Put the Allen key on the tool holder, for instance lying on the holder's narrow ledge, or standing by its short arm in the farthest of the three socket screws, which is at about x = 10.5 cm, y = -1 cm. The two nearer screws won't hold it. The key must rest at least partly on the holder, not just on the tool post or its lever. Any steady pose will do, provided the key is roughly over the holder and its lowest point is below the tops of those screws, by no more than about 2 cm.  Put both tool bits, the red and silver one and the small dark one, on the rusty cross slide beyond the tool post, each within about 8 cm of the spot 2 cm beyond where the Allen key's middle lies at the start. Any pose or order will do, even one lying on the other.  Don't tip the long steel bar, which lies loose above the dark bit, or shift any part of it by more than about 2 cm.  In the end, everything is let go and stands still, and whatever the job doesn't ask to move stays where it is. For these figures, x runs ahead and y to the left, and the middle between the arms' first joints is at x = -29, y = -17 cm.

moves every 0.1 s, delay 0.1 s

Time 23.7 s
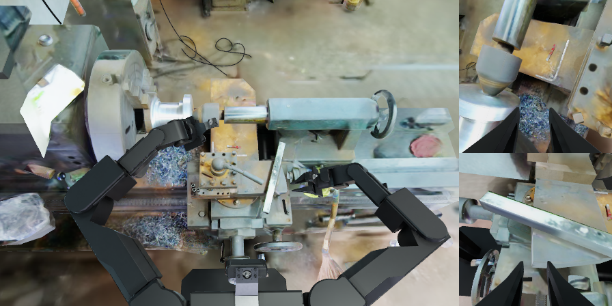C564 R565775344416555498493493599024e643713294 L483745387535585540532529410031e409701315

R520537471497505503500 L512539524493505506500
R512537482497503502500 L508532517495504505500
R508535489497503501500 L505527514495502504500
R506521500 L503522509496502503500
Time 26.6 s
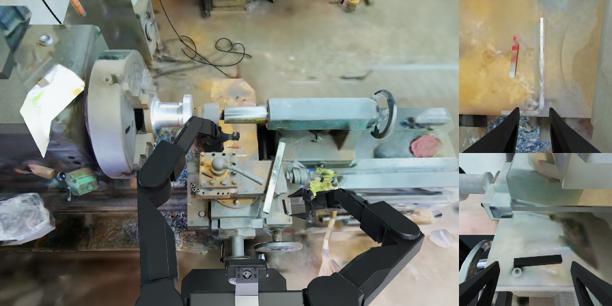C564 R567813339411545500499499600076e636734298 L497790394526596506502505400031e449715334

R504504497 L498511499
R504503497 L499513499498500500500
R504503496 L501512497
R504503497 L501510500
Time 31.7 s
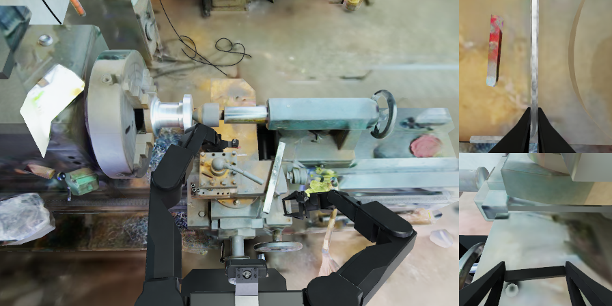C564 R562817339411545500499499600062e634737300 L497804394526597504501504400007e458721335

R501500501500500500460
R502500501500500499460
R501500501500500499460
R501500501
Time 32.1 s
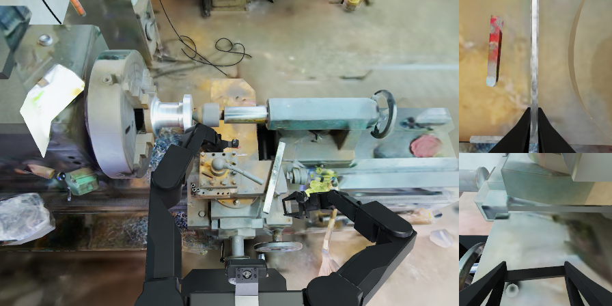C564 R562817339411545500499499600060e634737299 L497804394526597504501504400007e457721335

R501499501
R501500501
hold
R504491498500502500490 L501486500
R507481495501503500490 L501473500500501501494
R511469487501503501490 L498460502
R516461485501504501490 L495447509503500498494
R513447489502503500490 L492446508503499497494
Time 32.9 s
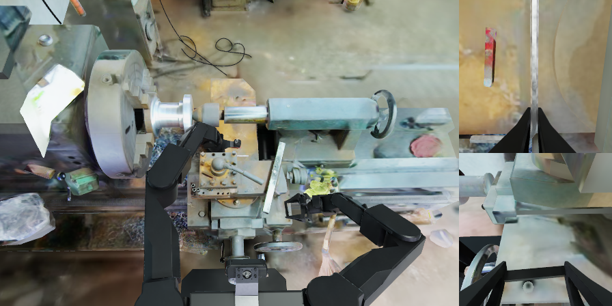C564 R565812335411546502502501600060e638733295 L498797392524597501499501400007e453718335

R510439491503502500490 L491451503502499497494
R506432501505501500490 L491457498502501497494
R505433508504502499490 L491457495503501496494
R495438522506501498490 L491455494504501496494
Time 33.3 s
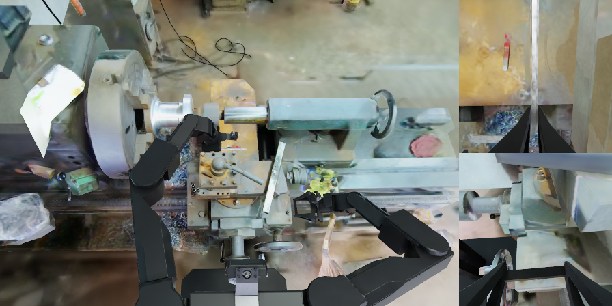C564 R569791333413549506507501600060e646721286 L495781390527596502499502400007e443710333

R489444531507500498490 L490455493505501497494
R480455539506500498490 L490450491509499497494
R472464545505499498490 L490446487511498496494
R467474550503500497490 L488441476513497495494
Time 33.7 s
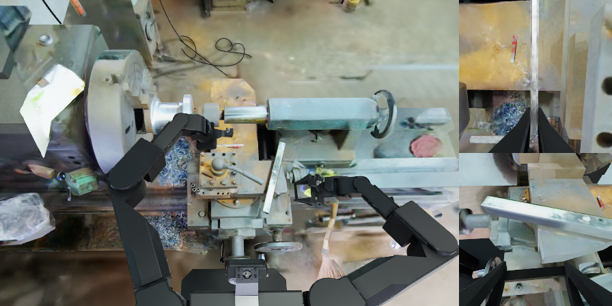C564 R562772346415553508507495600060e644713291 L490764386530595511502511401007e427702326

R469479553503502495490 L487441470515495495494
R468486554502503494490 L489446457516496495494
R466492552501503494490 L491452451516496496494
R465500552500504493490 L495464442515498497494
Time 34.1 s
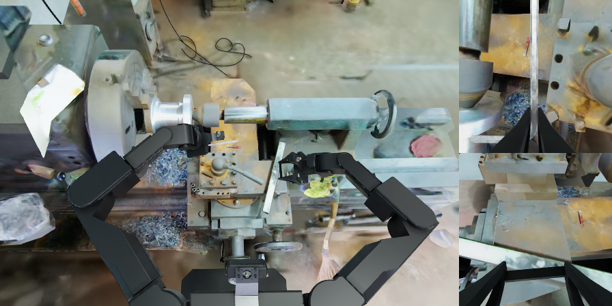C564 R549766362420559510508493599060e634712305 L485748376532590530515527405007e409696315

R465504551500505492490 L498473439514498498494
R465509550500506490490 L503488435512498501494
R464511548500506490490 L508497435510499503494e485508485
R463514545500507490490 L517510436507501505494e500510502
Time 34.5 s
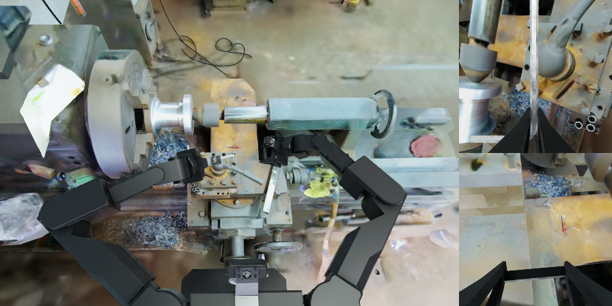C564 R534770380429569513512493599060e615711321 L482741355528583548523543413007e397696303

R462516544500508490490 L520520442505500506494
R461520538500507490490 L521529458501499507494
R460522534500507490490 L526536471497499507494
R464526523499507491490 L521533489497497506494e539502535
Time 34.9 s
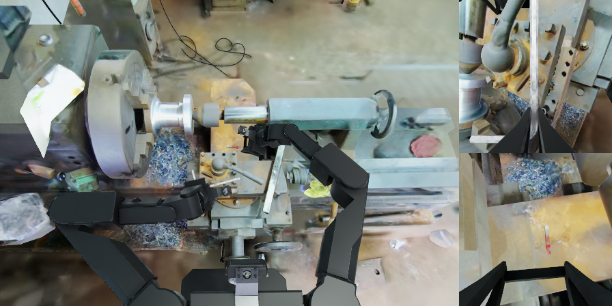C564 R517778394442579518518491598060e593712332 L488748337517581556525551418007e401700308

R469528516499507492490 L516527498498497504494e536494528
R476532509499506494490 L508517504501497504494
R478530508499505495490 L507513506502497502494
R485525506500504496490 L505512507501497502494e519492512
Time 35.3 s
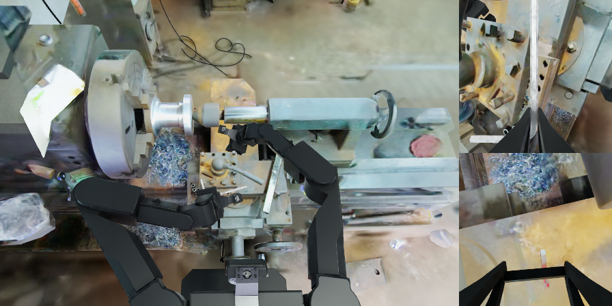C564 R504788398452585521524490597060e573717336 L494757335512583555526551418007e413702319

R489520506500505497490e479515499 L504516505499498502494e520489511
R495518506500504498490 L501506508501499503494
R494516506500504500490 L499500511502498501494
R497509505 L499498511502497501494
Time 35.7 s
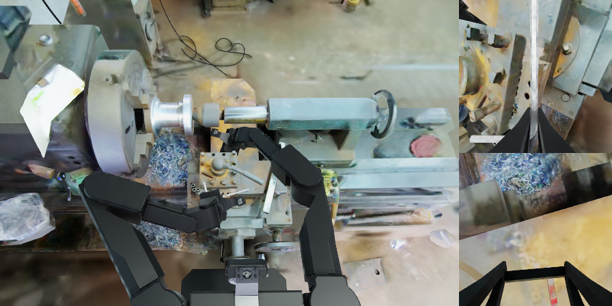C564 R499797399456587522528490595060e564722336 L496762333511584554525550417007e418700322

R499503503 L498499511502497501494e506488502
R504501503 L499498511502498501494e506488502
R503501503 L498497510502498502494
R503501502 L500499507
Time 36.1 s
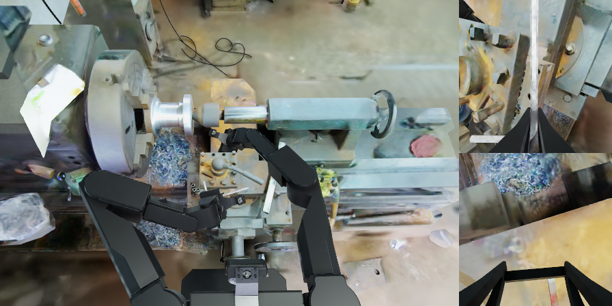C564 R498798400457587523529490595060e562723336 L495762335510583555526551418007e419698322

R503501502 L501500504
R502501501 L501500502
R503501501
R502500501
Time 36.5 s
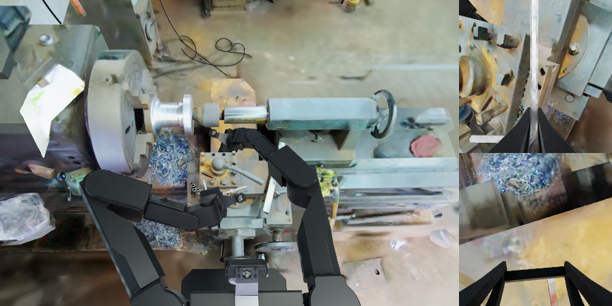C564 R498798400457587523529489595060e562723336 L495762336509583555527551418007e420698322

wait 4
R498502501501501500490 L500503501
R495505501 L500506502
R495505499 L499506501
R495506499500501499490 L499507501e506493502
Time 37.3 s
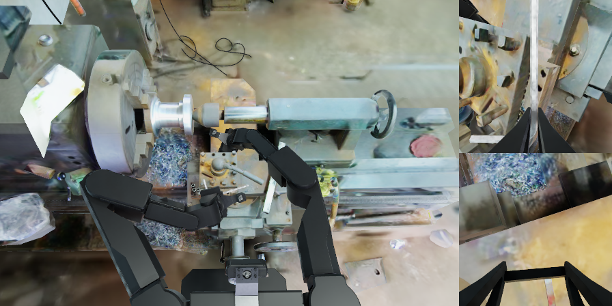C564 R498799401457587525531488594060e562723336 L496762336509583555527551419007e420697323

R493505499 L499508501e507493503
R492504498 L498505501
R494504498 L498505501
R497504499 L498506501
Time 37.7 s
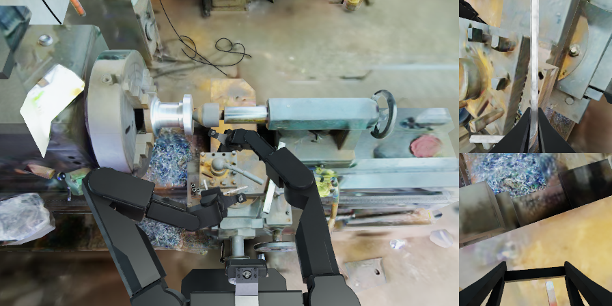C564 R497800401458587525532488594060e560725336 L496763336509583555527551419007e422696323

R498505499 L498508500
R497507498 L498508500
R496505497 L498507500
R496503497 L498506500
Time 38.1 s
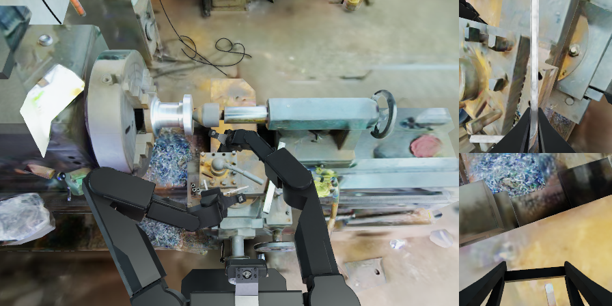C564 R497802402458587526532488594060e559725335 L496764336509583555527552419007e422696324

R497501498 L498505500
R497500498 L498505500
R497501498 L498505500
R497500498 L498504500
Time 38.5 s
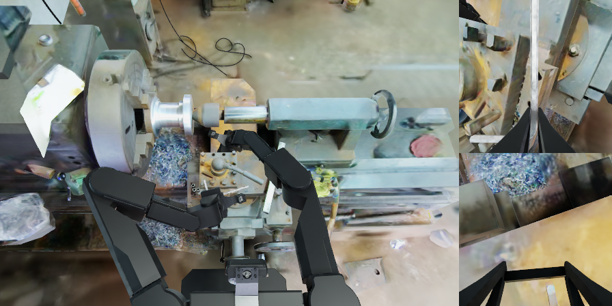C564 R497802401458587526532488594060e558726335 L496765336509583556527552419007e422696324

R497500498 L498504500
R498500499 L498504500
L498504500
L498504500
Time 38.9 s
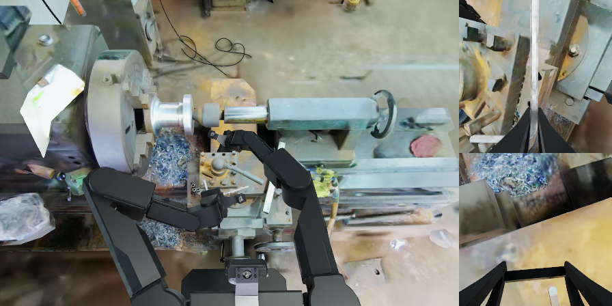C564 R497802401458587525531488594060e558726335 L496765336509583556527552419007e422696324

L498504500
L498504500
L498504500
R501499501500500500514 L498503500499500501518
R501500501500500500511 L498502500499500501518
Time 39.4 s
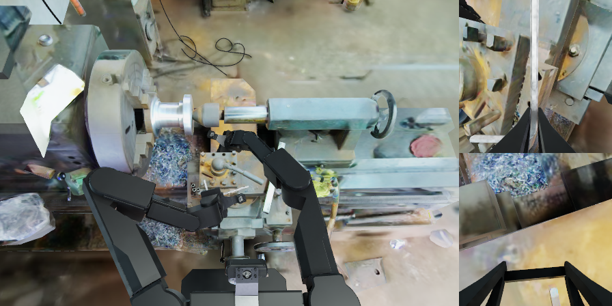C564 R496802401458587525531488594060e558725335 L496765337509583556527552419008e422697324

R500500501500501500510 L498502500499499500515
L500499498
R498499499 L501499497
R498499498 L501498497
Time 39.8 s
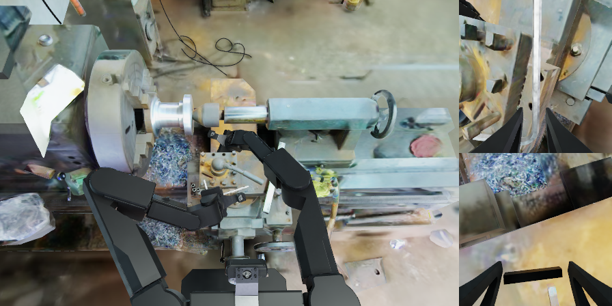C564 R497802401458587525532488594070e558725335 L496765337509583556527552419023e422697324

L501498498
L502498498
L501499497
L501499498
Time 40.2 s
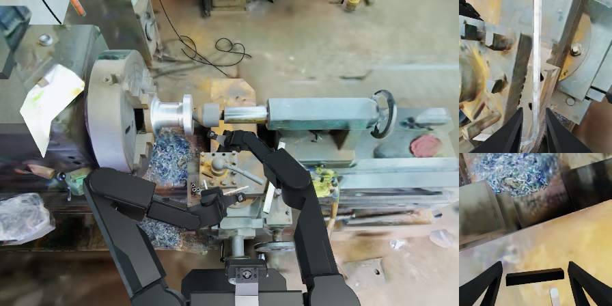C564 R496802401458587525531488594070e558725335 L496765337509583556527552419023e422697324

hold
hold
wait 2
R500492501 L500495496500501500505
R501484501 L499491493500501500505
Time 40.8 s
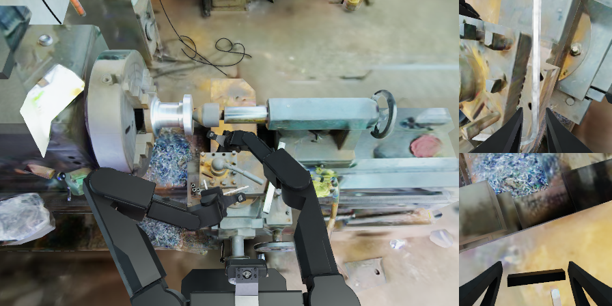C564 R496802400458587525531488594070e559725335 L495766337508583555527551419024e422697324

R508477498499498501500 L500486491
R518472499500497501500 L500483492
R524470500500497501500 L491478493
R521471498500496502500 L482474494500499500500e481471482
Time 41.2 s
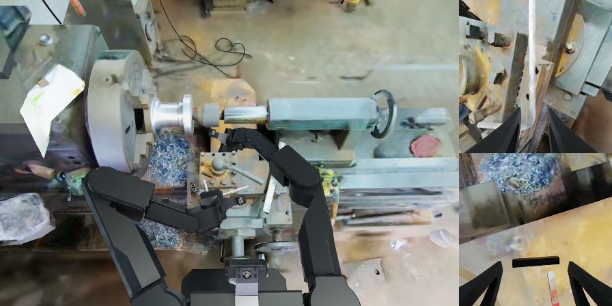C564 R500795399458588523528489595070e565721336 L495762334508584554526551418028e421693322

R516470497500495502500 L470464495500497501500e468461468
R516470496499495502500 L466457495501498502500
R521468499500497502500 L463458491501497501500
R525466501500498503500 L464457493502496500500
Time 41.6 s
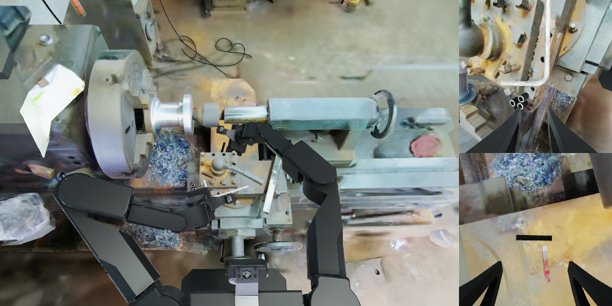C564 R507785398455588519522490597070e575715336 L483750330504586551527548417028e410681311

R529461498500498503500 L471464491502498500500e469474451
R532456498500498502500 L476469494503498499500e476477455
R533452494501497502500 L480477493502498501500
R534450495502498502500 L482485493501497500500
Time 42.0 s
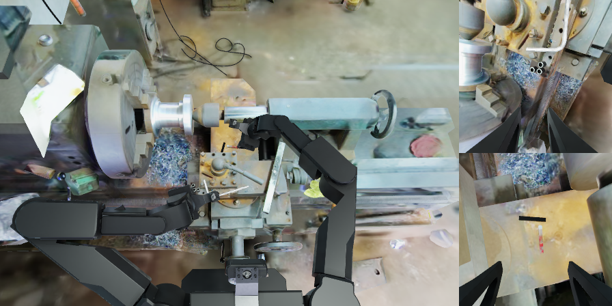C564 R520769396453587517519492598070e589706333 L472735327502585553530550419028e397672291

R529456492502498502500 L486488493
R525463494 L488487494e491491475
R517472493501498502500 L494491497e497489484
R514477494 L496496499
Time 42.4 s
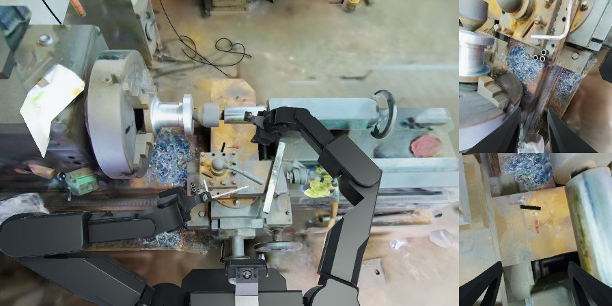C564 R530755393451586517517490598070e600699329 L467730325501584554531551420028e393671284

R513481496 L498503498
R512482497501499501500 L499503498
R507487499 L499503498
R504492501e506502497 L499502498
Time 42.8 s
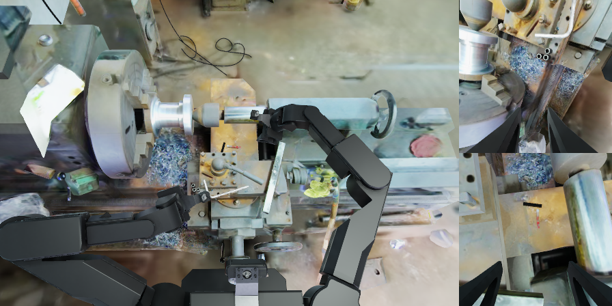C564 R533750392451585517516490598070e603697327 L467731325501584553531551419028e393669282

R501496500e504503499
R501498501
R503503500
R503504500
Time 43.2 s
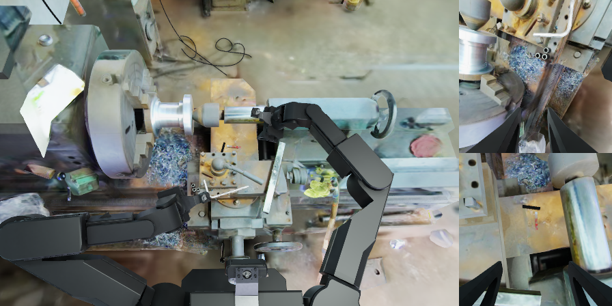C564 R533747392450585517515489598070e604696327 L467731325501585553530550419028e393669282

R504504500
R503502500
hold
hold
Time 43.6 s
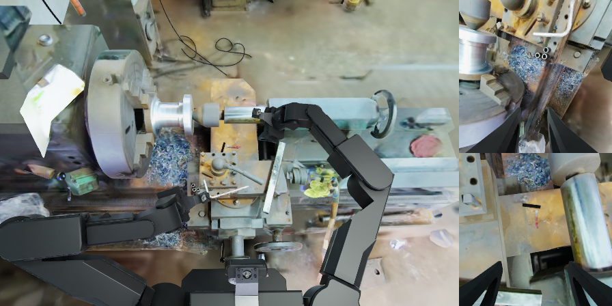C564 R534748392450585517516490598070e605697327 L467731325501585553531550419028e393670282

hold
hold
hold
hold
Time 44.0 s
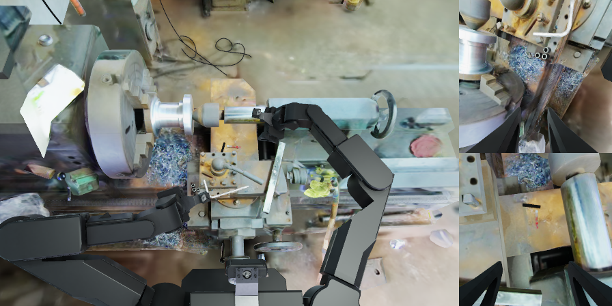C564 R534748392450585517516490598070e605697327 L467731325501585553531550419028e393670282

hold
hold
hold
hold
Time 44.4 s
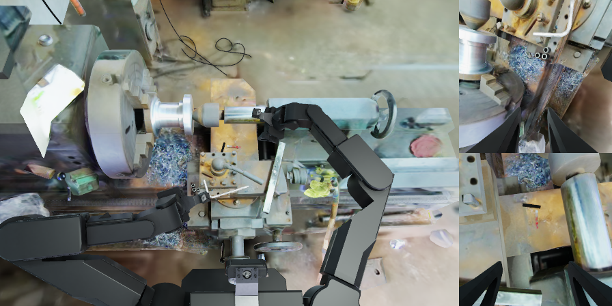C564 R534748392450585517516490598070e605697327 L467731325501585553531550419028e393670282

hold
hold
hold
hold
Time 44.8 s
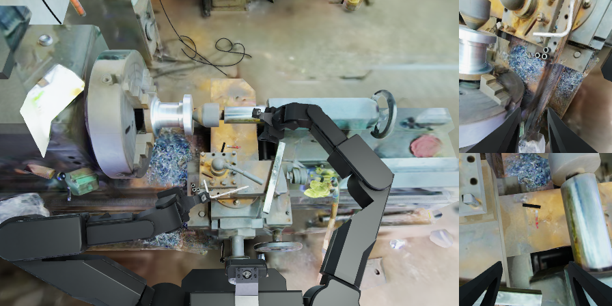C564 R534748392450585517516490598070e605697327 L467731325501585553531550419028e393670282

done
